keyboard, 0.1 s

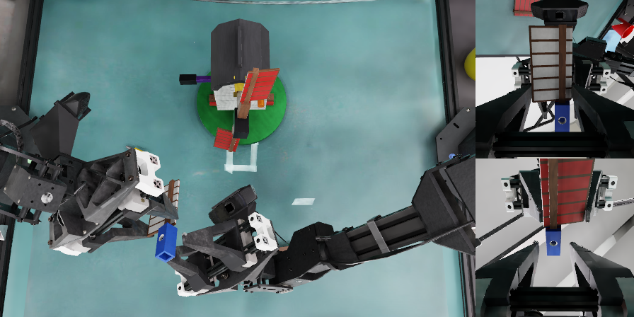R -78 503 4, -64 -74 19, -73 53 -43, 31. L -106 508 35, 62 77 -15, 75 -52 42, 40. Camera 786, -2 98 22, 100 2 0

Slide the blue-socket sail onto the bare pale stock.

R> a1 r1 L> x40
